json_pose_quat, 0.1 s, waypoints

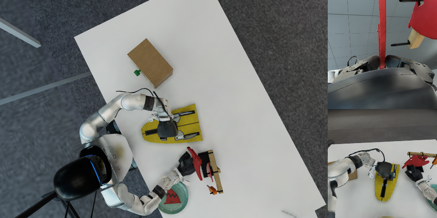R 346 -166 118, 36 49 80, 93 -19 -30, 6, tips -20 75 119, -21 96 120, -53 48 55. L 287 6 69, -1 0 -100, -55 -83 1, 16, tips 23 70 120, 27 103 117, 58 47 55. Camera 298 64 1049, 2 4 -100, 92 -40 0
{"right": {"position": [0.346, -0.166, 0.118], "rotation": [0.633, -0.312, -0.066, -0.705], "gripper": 0.006, "thumb": [-0.020, 0.075, 0.119], "index": [-0.021, 0.096, 0.120], "middle": [-0.053, 0.048, 0.055]}, "left": {"position": [0.287, 0.006, 0.069], "rotation": [0.003, 0.957, -0.289, -0.006], "gripper": 0.016, "thumb": [0.023, 0.070, 0.120], "index": [0.027, 0.103, 0.117], "middle": [0.058, 0.047, 0.055]}}

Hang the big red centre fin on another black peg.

{"right": {"position": [0.348, -0.162, 0.119], "rotation": [0.636, -0.311, -0.069, -0.703], "gripper": 0.000, "index": [-0.021, 0.097, 0.120]}, "left": {"position": [0.287, 0.006, 0.068], "rotation": [0.005, 0.957, -0.291, -0.006], "gripper": 0.000}}
